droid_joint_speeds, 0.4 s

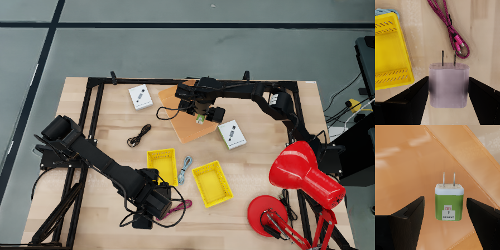R joints -20 133 108 -63 6 87, 177 -38 39, 11 0 -99, -31 -95 -3, 47. L joints -32 108 88 -64 -2 -30, -197 139 113, -2 -9 -100, -100 5 1, 42. Camera -336 7 1023, 43 1 -90, 2 -100 0

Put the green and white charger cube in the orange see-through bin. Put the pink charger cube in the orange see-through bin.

[-0.06, -0.45, -0.13, -0.23, -0.12, -0.82, 0.40, 0.80, -0.06, -0.04, -0.01, 0.05, 0.60, 0.63]
